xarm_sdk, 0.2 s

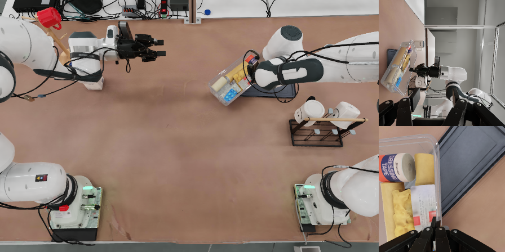R 487 -266 114, 10 9 -99, -75 -65 -13, 3. L 530 134 305, 2 -100 0, 0 0 100, 61. Camera -85 18 1038, 36 1 -93, 0 -100 -2
right.set_servo_cartesian([486.6, -266.4, 114.2, -172.4, 0.0, -49.4])
right.set_gripper_position(31)
left.set_servo_cartesian([529.7, 134.4, 305.1, 89.9, 0.1, 0.9])
left.set_gripper_position(581)

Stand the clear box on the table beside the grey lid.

right.set_servo_cartesian([514.2, -222.8, 111.2, -172.0, 0.1, -37.4])
right.set_gripper_position(0)
left.set_servo_cartesian([529.9, 134.4, 304.9, 89.9, 0.1, 1.0])
left.set_gripper_position(577)
